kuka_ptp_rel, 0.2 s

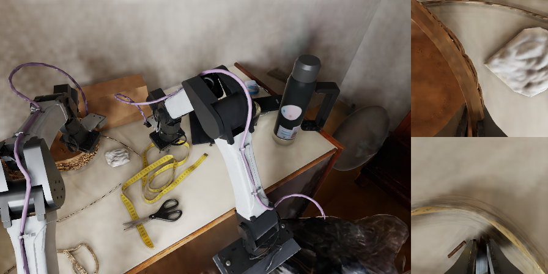R joints 5 120 73 -24 -2 -6, 444 -178 14, 34 7 -94, 19 -98 0, 9. L joints -18 144 129 -60 3 32, 516 45 63, 22 -14 -97, -76 -65 -8, 7. Camera -137 16 712, 57 -36 -74, -52 -85 1

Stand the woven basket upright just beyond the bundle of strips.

R: PTP_REL {A1 0.09, A2 -4.67, A3 -0.61, A4 -2.30, A5 0.14, A6 0.90}
R: GRIP(2.5)
L: PTP_REL {A1 0.47, A2 -3.60, A3 -0.80, A4 -3.23, A5 0.11, A6 0.45}
L: GRIP(0.4)
